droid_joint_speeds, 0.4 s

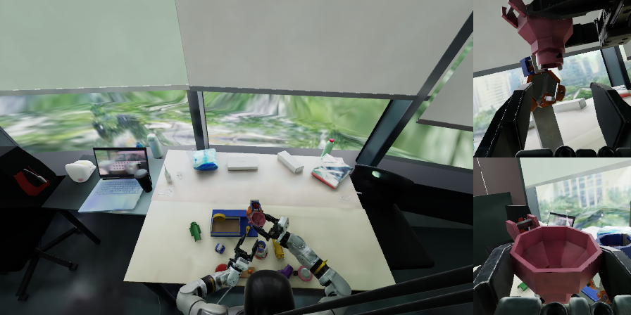R joints -51 -53 46 -5 76 -6 20, 344 2 231, 48 86 16, 88 -46 -14, 60. L joints -34 40 -66 5 -3 -39 52, 300 23 162, 75 -43 51, -31 -90 -30, 45. Camera -73 66 1016, 70 4 -71, 6 -100 0

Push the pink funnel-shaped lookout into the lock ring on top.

[-0.32, -0.11, 0.05, -0.33, -0.05, 0.43, -0.77, 0.77, 0.00, 0.00, 0.00, 0.00, 0.00, 0.00, 0.00, 0.44]
